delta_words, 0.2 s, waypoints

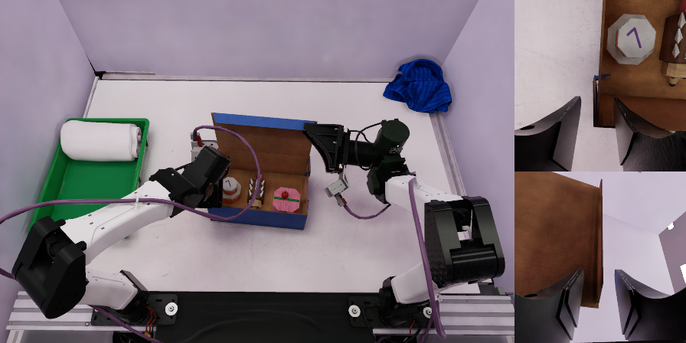R 114 686 523, -99 0 14, -6 -91 -41, 35. L -127 844 439, 4 80 60, 100 -1 -6, 35. Camera 943, 0 85 52, 100 0 0

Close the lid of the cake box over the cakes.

R right 25 down 3 near 9 tipnear 2 open 1 L right 1 up 12 near 1 cw 1 tipleft 1 open 1
